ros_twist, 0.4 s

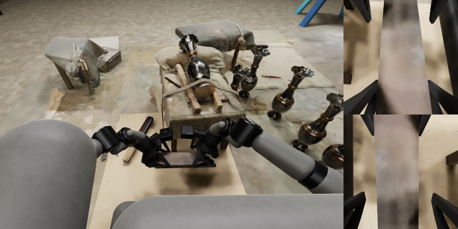R 384 -22 178, -9 49 -87, 99 -4 -13, 83. L 381 74 166, -11 -70 -70, -99 2 14, 59. Base. Camera 64 60 733, 69 0 -72, -1 -100 0

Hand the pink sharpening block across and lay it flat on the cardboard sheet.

right_twist: {linear: {x: -0.001, y: -0.006, z: -0.005}, angular: {x: -0.01, y: 0.00, z: 0.00}}
right_gripper: {position: 0.084}
left_twist: {linear: {x: 0.005, y: -0.009, z: 0.013}, angular: {x: -0.02, y: -0.03, z: -0.02}}
left_gripper: {position: 0.018}
cmd_vel: {linear: {x: 0.000, y: 0.000}, angular: {z: 0.000}}
